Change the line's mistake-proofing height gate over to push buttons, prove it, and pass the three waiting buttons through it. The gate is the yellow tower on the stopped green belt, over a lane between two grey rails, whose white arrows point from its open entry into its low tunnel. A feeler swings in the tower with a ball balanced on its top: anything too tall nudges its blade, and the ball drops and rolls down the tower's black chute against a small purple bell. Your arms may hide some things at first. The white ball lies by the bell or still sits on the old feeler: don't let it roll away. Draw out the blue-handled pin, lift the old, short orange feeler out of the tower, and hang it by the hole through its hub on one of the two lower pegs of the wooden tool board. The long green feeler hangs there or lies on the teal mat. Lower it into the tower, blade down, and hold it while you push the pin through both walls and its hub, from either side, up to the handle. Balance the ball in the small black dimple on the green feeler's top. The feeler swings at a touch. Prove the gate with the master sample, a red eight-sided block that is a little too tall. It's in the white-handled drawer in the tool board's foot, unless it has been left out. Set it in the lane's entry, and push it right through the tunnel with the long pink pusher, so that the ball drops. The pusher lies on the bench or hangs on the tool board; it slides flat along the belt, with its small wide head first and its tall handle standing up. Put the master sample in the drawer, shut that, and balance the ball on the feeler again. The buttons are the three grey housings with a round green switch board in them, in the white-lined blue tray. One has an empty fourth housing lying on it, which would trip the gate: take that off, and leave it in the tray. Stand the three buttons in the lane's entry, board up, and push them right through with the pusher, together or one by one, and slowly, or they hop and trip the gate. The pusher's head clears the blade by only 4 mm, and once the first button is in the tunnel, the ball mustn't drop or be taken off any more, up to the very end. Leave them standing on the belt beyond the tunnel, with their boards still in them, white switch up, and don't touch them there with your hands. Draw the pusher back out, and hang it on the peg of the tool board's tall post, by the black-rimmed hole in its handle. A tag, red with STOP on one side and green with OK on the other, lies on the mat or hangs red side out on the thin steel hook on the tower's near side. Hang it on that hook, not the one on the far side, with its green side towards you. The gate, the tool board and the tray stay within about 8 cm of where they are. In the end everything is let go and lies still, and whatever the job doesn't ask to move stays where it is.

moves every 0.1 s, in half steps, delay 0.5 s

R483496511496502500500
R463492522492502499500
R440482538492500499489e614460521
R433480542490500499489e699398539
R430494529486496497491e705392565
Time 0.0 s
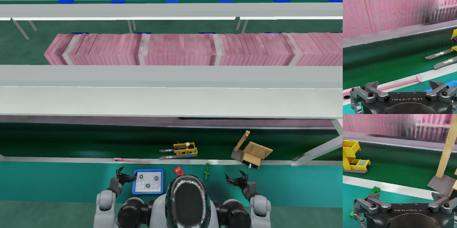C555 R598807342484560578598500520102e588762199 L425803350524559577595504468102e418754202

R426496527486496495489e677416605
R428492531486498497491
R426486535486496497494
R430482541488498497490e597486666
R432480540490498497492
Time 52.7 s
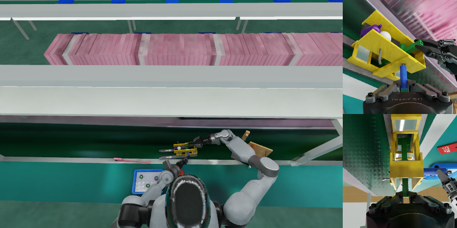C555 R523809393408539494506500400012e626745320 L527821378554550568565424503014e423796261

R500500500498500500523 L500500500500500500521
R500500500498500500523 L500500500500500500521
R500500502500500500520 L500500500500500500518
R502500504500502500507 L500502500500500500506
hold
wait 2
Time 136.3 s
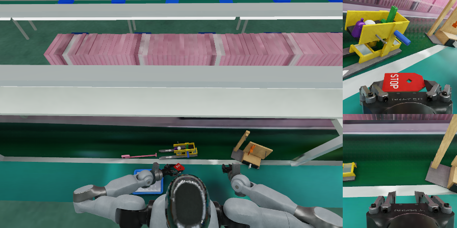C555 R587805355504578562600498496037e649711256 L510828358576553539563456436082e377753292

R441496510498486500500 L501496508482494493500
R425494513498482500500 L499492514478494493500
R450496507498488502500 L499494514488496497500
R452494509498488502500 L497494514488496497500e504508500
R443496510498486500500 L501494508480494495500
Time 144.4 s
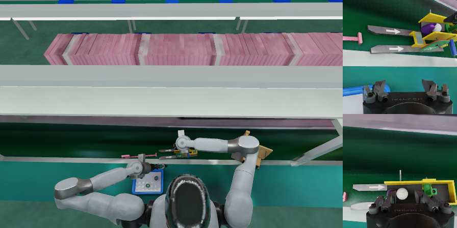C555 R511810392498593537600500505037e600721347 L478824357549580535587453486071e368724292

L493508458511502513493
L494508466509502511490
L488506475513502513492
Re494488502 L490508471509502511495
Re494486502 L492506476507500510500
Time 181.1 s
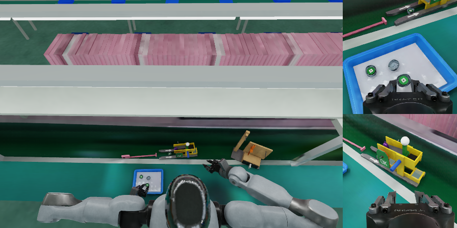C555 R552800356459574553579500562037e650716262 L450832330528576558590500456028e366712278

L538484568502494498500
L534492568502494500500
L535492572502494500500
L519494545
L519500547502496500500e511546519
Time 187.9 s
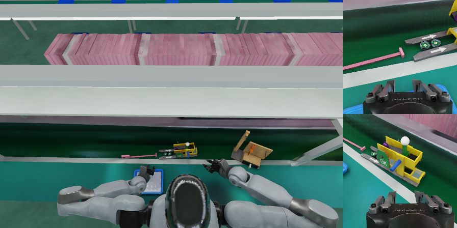C555 R552800356459574553579500562037e650716262 L455833362516576563597500476035e368731285

L468498464
L461502460
L472500470
L478500475
L483500479
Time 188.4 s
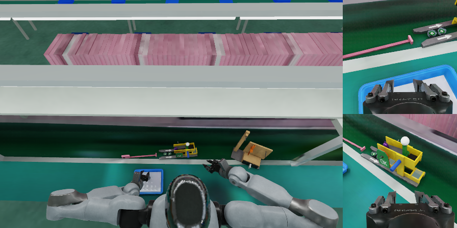C555 R552800356459574553579500562037e650716262 L445833351516575564597500476039e366718280

L485498483
L487498487
L491498489
L493500490
L491500491
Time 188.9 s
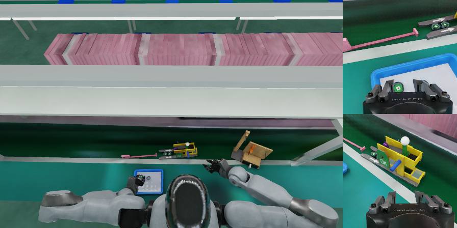C555 R552800356459574553579500562037e650716262 L439833345516576563597500476039e366710278

L491498491
L489500491
L494500494
L496500498
hold
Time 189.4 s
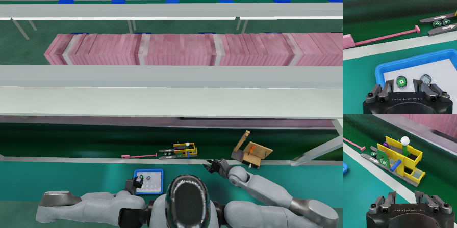C555 R552800356459574553579500562037e650716262 L437833343516576563597500475039e366707278

hold
hold
hold
hold
L503510510
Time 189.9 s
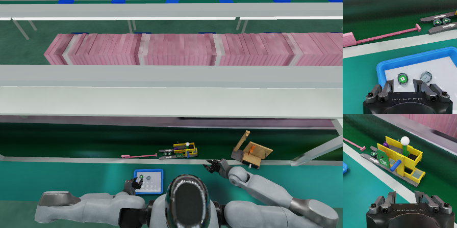C555 R552800356459574553579500562037e650716262 L435833341516576563597500475039e366707278

L505520518
L505514516
L503512514
L505516512
L505516512
L501512510
L501506508
L500506504
L502510502
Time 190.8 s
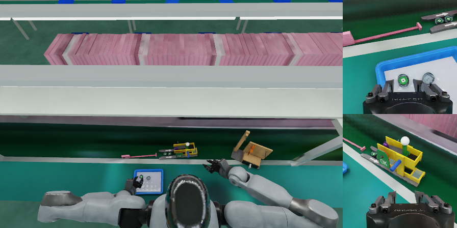C555 R552800356459574553579500562037e650716262 L437837344516576563597500475039e366710278

L502512502
L502512500
L500510500
L500506498500500500495
L502502498500500500495
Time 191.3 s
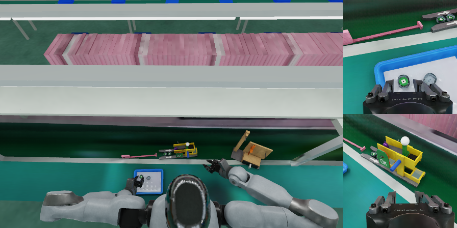C555 R552800356459574553579500562037e650716262 L437840346516576563597500476039e366714279

L502502498500500500492
L504500498500500500492
L504500498500500500492
L504500498500502500492
L504500498500502500492
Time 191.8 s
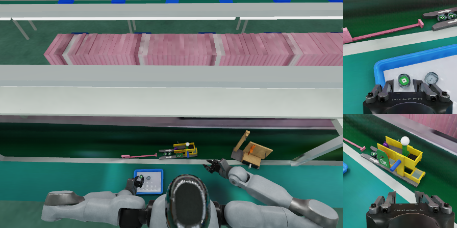C555 R552800356459574553579500562037e650716262 L436841346516576563597500476036e366715279

L504502498498500500492
L502502498498500500495
L502500498500500500495
L502500498500500500506
hold
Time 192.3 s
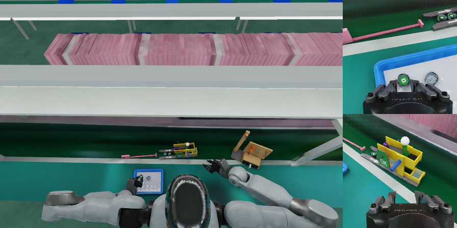C555 R552800356459574553579500562037e650716262 L437841346516575564597500475026e366716279

hold
hold
L502480498
L502458498
L509440509
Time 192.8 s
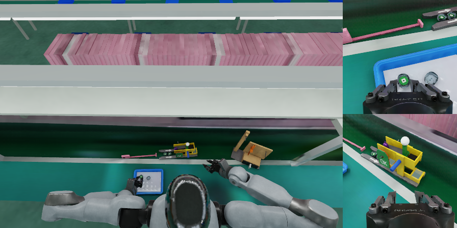C555 R552800356459574553579500562037e650716262 L436841346516576563597501475025e366713279

L519436519
L534448536
L543464547
L552474559
L552478561
L550480561
L546490561
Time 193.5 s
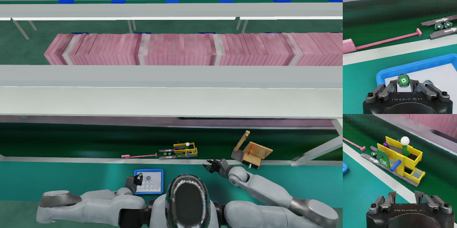C555 R552800356459574553579500562037e650716262 L438830348515577563597501476025e366710278

L546498563
L546502563
L525500541
L523508541
L533518548
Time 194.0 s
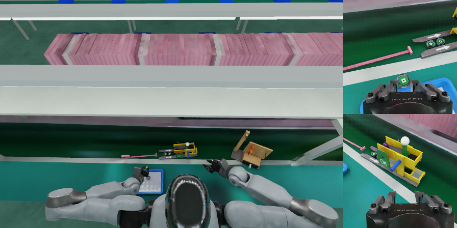C555 R552800356459574553579500562037e650716262 L451826362516576563597500475026e367722282

L544520561e532586528
L523514539e521554511
L518516533
L522520537
L527520540
